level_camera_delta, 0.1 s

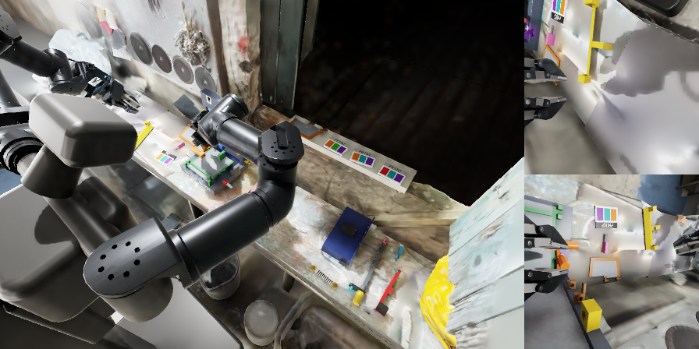R -217 690 736, -36 75 56, 64 -24 73, 28. L -523 721 953, 56 82 14, -3 -16 99, 22. Camera 824, 0 77 64, 100 0 0

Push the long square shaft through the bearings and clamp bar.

R500500500500500500501 L485532466490525503501
